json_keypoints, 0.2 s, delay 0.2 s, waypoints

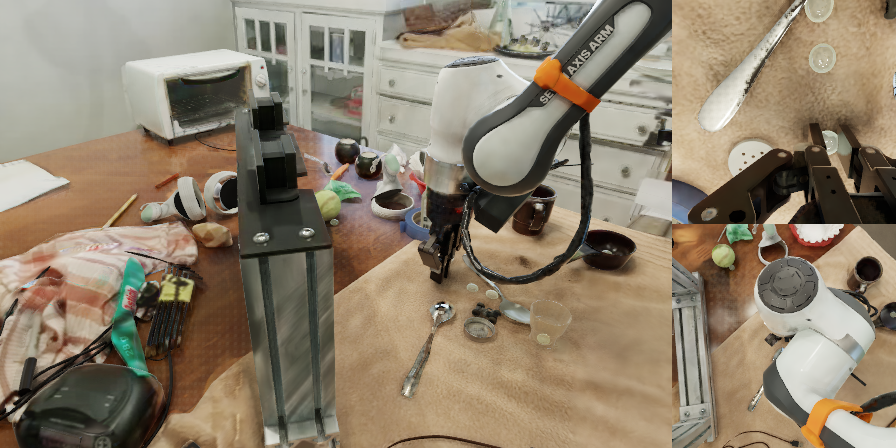R 549 -58 15, 0 -1 -100, 15 99 -1, 17. Camera 391 552 474, 44 -74 -51, -86 -51 0
{"arm": {"points": [549.3, -57.3, 134.8, 546.2, -76.9, 15.0, 551.9, -39.9, 14.6]}}

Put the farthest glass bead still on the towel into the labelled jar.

{"arm": {"points": [553.4, -60.4, 161.2, 552.0, -71.3, 41.3, 555.1, -51.5, 41.2]}}
